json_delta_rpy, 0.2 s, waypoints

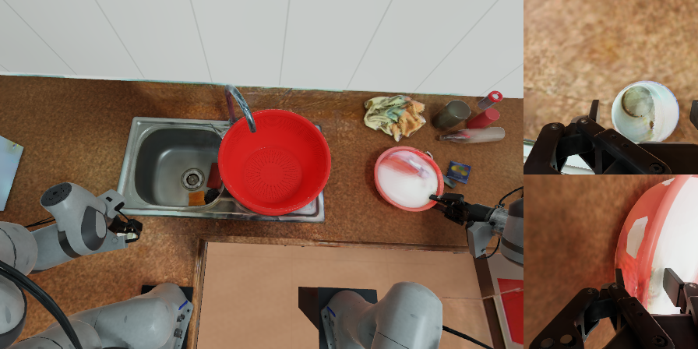R 380 -621 63, 49 52 -70, 49 51 71, 45. L 220 470 34, -19 -3 -98, -21 98 1, 88. Camera 154 2 950, 32 0 -95, 4 -100 1

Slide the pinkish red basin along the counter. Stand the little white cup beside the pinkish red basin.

{"right": {"position": {"x": 0.0, "y": -0.1, "z": -0.3}, "rotation": {"roll": -0.4, "pitch": 0.0, "yaw": 0.6}}, "left": {"position": {"x": 0.2, "y": -2.2, "z": 0.5}, "rotation": {"roll": -0.1, "pitch": -0.2, "yaw": 0.0}}}
